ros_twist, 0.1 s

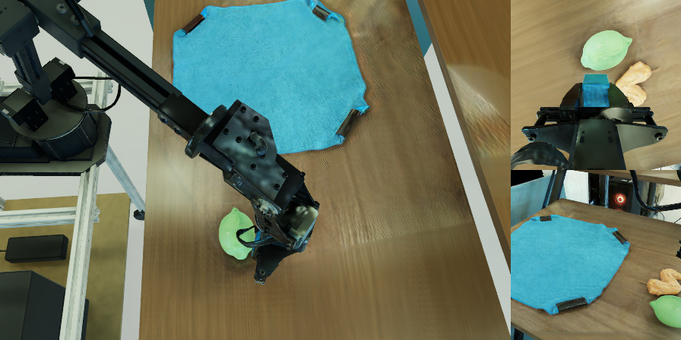R 301 -206 55, -2 2 -100, 29 96 2, 28. Camera 285 -350 530, 0 45 -89, 100 -1 -1

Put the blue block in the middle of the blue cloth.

twist: {linear: {x: -0.003, y: 0.150, z: 0.033}, angular: {x: -0.01, y: -0.02, z: 0.16}}
gripper: {position: 0.022}
